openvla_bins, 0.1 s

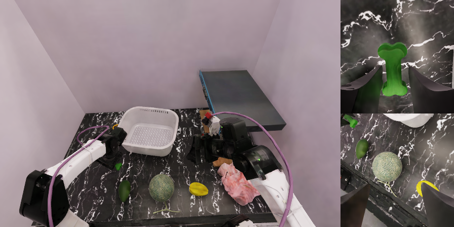R 98 153 606, -59 4 80, 80 -7 60, 76. L -292 258 801, -40 49 77, 37 -69 63, 37. Camera 856, -3 -69 -73

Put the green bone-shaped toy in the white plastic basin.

128 128 128 128 128 128 225 128 127 128 128 128 128 0
